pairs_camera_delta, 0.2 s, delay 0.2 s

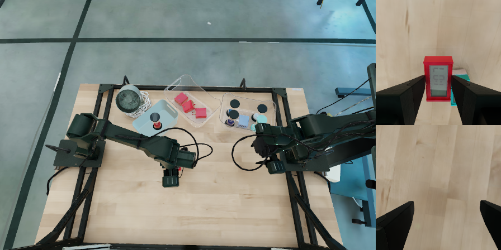R 265 112 790, -42 43 80, -14 -90 41, 65. L -65 176 864, 7 40 91, -6 -91 41, 33. Camera 935, 1 -41 -91

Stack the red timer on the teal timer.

R: position x=+0 y=+0 z=+0 grip=+1 | L: position x=+54 y=-35 z=+25 rotation rx=+0.0 ry=-1.7 rz=-4.0 grip=-33
